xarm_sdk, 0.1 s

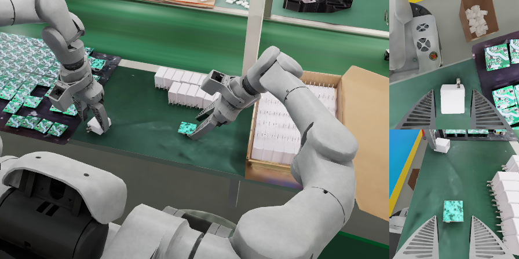R 577 70 36, -7 57 -82, 99 12 0, 65. L 479 362 36, 8 -1 -100, 18 98 1, 73. Camera -192 -234 949, 62 25 -75, 38 -93 0
right.set_servo_cartesian([576.9, 70.3, 36.1, 179.9, -35.3, 97.0])
right.set_gripper_position(463)
left.set_servo_cartesian([479.4, 361.9, 35.8, 179.7, 4.6, 169.6])
left.set_gripper_position(515)

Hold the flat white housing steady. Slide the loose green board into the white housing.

right.set_servo_cartesian([575.4, 73.6, 30.0, 180.1, -35.1, 96.9])
right.set_gripper_position(470)
left.set_servo_cartesian([482.0, 359.6, 29.8, 179.9, 5.0, 169.8])
left.set_gripper_position(512)
